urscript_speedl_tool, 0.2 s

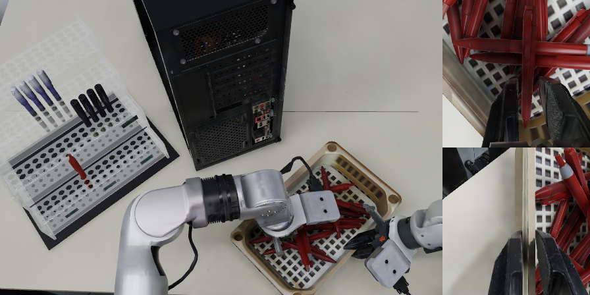R 173 793 195, -65 76 -3, -60 -48 64, 9. L 62 779 226, 19 98 5, 19 1 -98, 18. Camera 868, -6 89 45, 100 7 0

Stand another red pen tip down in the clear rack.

speedl(in_tool([0.000, 0.000, 0.000, 0.00, 0.00, 0.00]), a=5) # right
rq_move(255) # right
speedl(in_tool([0.003, 0.003, 0.022, 0.00, 0.00, 0.00]), a=5) # left
rq_move(200) # left
